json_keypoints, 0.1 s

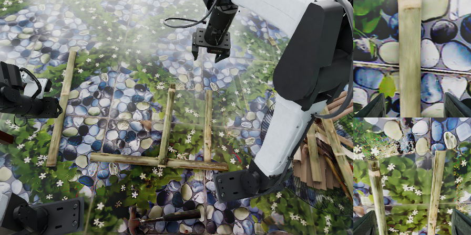R 411 -224 235, 5 -1 -100, -23 -97 0, 70. L 348 329 76, 31 -3 -95, -9 -100 0, 55. Camera 27 -10 689, 36 -16 -92, -16 -98 11
{"right": {"points": [404.7, -222.5, 355.3, 420.9, -180.6, 235.3, 400.6, -267.8, 235.6]}, "left": {"points": [310.9, 333.2, 190.0, 345.2, 292.1, 76.2, 351.8, 366.8, 76.0]}}

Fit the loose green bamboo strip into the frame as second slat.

{"right": {"points": [404.6, -222.8, 355.1, 420.8, -180.6, 235.2, 400.4, -268.0, 235.3]}, "left": {"points": [322.9, 334.1, 159.2, 357.0, 292.3, 45.4, 364.2, 368.3, 45.2]}}
